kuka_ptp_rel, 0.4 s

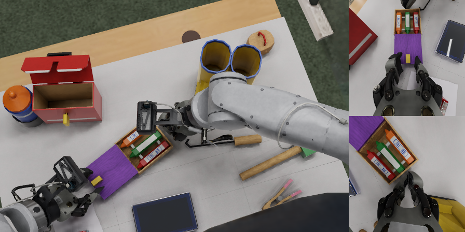R joints -30 -65 6 -70 -39 -22 38, 445 -15 22, 14 48 -86, 96 -29 0, 0. L joints 79 -44 -56 -86 71 -41 -1, 358 180 47, 32 -74 -59, -92 -40 1, 30. Camera 193 38 1048, 26 -7 -96, -28 -96 0

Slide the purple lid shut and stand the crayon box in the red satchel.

R: PTP_REL {A1 0.03, A2 0.01, A3 -0.01, A4 -0.09, A5 0.05, A6 0.08, A7 0.10}
L: PTP_REL {A1 -0.90, A2 0.76, A3 1.65, A4 -0.01, A5 -0.55, A6 1.09, A7 0.28}
L: GRIP(0.0)
